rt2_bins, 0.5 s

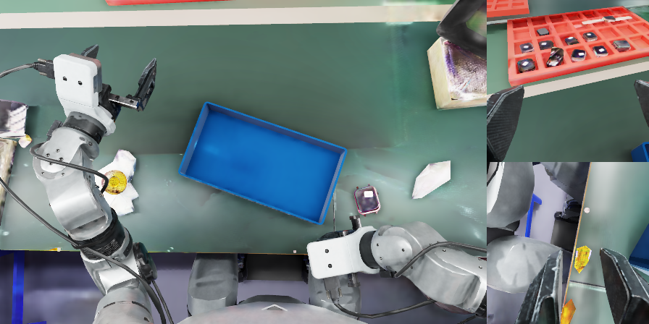R 100 -84 27, -11 52 -85, 98 18 -2, 27. L 372 209 169, 92 -27 -30, -28 -96 2, 82. Camera 148 7 700, 14 6 -99, 1 -100 -6

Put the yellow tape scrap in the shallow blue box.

0 128 128 120 128 128 128 175 128 128 128 128 128 128 0
